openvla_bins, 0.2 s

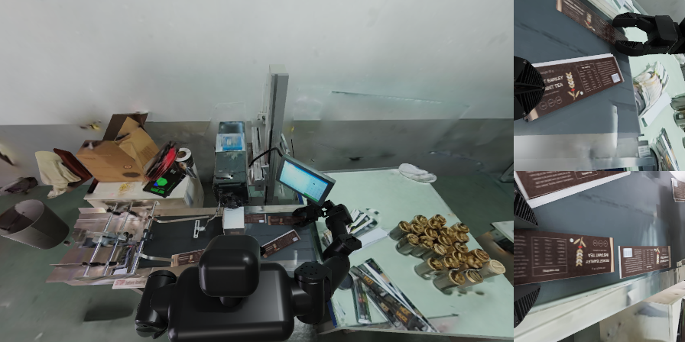R 226 295 1284, -78 42 47, 0 -74 67, 62. L 31 432 1150, 76 8 64, 22 90 -38, 0. Camera 1174, 2 -65 -76

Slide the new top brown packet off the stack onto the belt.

127 126 124 128 128 128 202 128 128 128 128 128 128 0
